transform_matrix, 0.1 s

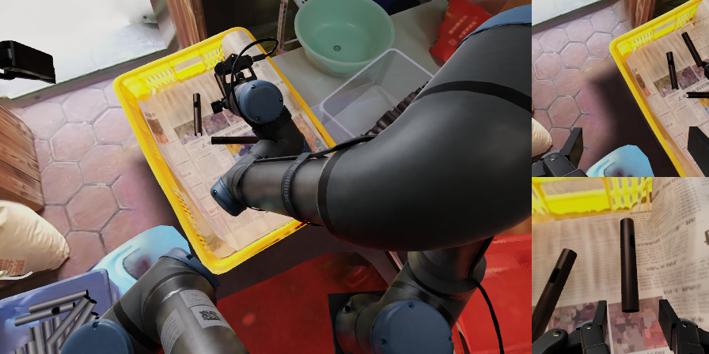R 585 41 75, 60 21 -77, 33 -94 0, 46. L 367 309 425, 48 2 -87, 0 -100 -2, 88. Camera 69 4 760, 38 -5 -92, -6 -100 3
right matrix: 0.725 0.330 0.605 0.585 0.252 -0.944 0.213 0.041 0.642 -0.002 -0.767 0.075; gripper: 0.046
left matrix: 0.875 0.001 0.484 0.367 -0.011 -1.000 0.021 0.309 0.484 -0.024 -0.875 0.425; gripper: 0.088

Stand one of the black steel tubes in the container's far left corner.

right matrix: 0.725 0.330 0.604 0.592 0.252 -0.944 0.213 0.043 0.641 -0.002 -0.768 0.062; gripper: 0.047
